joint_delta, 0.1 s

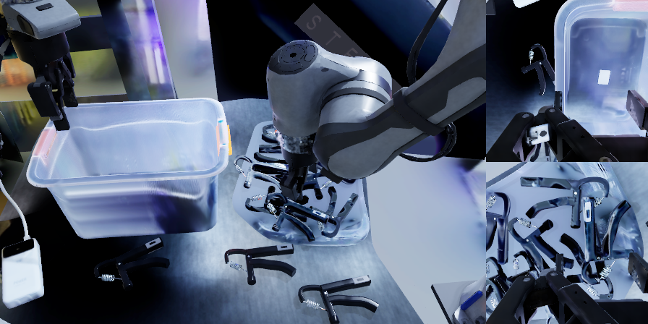R joints 12 -11 50 -148 -12 136 19, 248 -133 148, 22 -20 -95, -76 58 -30, 66. L joints -39 -44 5 -149 4 105 55, 272 302 330, 0 0 -100, 100 1 0, 66. Camera -319 49 725, 74 -7 -67, -9 -100 0

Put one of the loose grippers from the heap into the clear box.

R457632538533336516629499 L500500500500500500500499
